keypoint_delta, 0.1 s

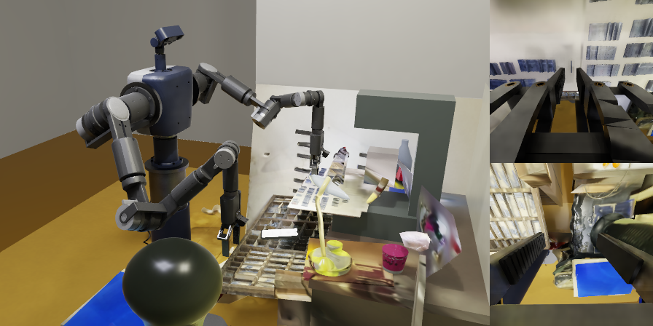R -43 764 1282, 0 100 -2, -37 -2 -93, 75. L 289 707 1764, 0 100 0, -34 0 -94, 19. Camera 747, 0 34 94, 100 0 0

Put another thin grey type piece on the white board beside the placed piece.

R500500500 L472474519499499493502499502
